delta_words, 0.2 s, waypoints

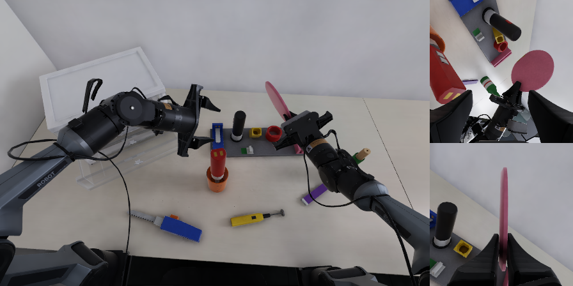R 219 476 388, -22 28 93, 84 -43 33, 8. L -7 422 318, 69 64 34, 21 -63 75, 68. Camera 709, 1 85 53, 100 -1 0

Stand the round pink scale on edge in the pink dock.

R right 24 down 18 away 1 tipnear 5 cw 4 tipleft 5 close 8 L left 10 down 12 near 14 tipnear 8 ccw 2 tipright 3 open 1
